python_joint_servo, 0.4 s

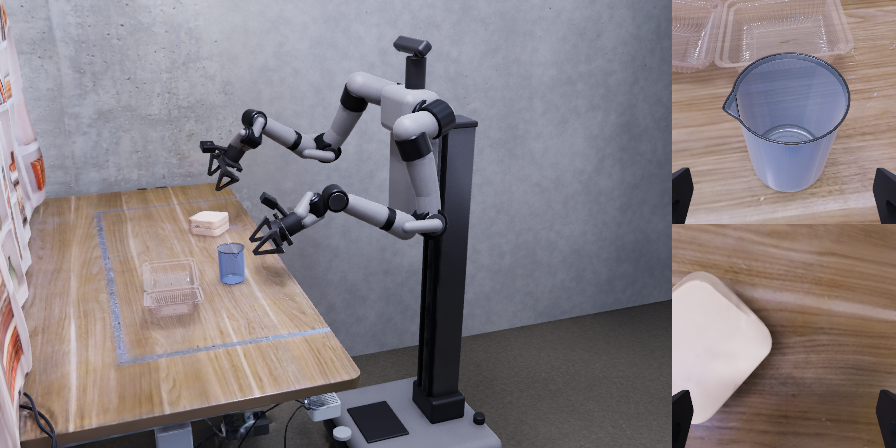R joints -15 26 1 -118 35 90 19, 581 -286 151, 56 -19 -81, 8 -96 28, 89. L joints 17 14 -2 -137 8 53 -1, 562 173 100, 88 -12 -46, -13 -99 0, 88. Torso joints 699. Base. Camera 946 1877 791, -32 -88 -34, -94 34 0
right.servo_j([-0.266, 0.452, 0.015, -2.053, 0.606, 1.566, 0.340])
right.gripper.move(0.089)
left.servo_j([0.292, 0.245, -0.037, -2.384, 0.142, 0.934, -0.017])
left.gripper.move(0.088)
torso.move(0.699)
base.move(0.000, 0.000, 0.000)

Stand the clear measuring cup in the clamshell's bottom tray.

left.servo_j([0.302, 0.262, -0.042, -2.362, 0.136, 0.895, -0.037])
left.gripper.move(0.090)
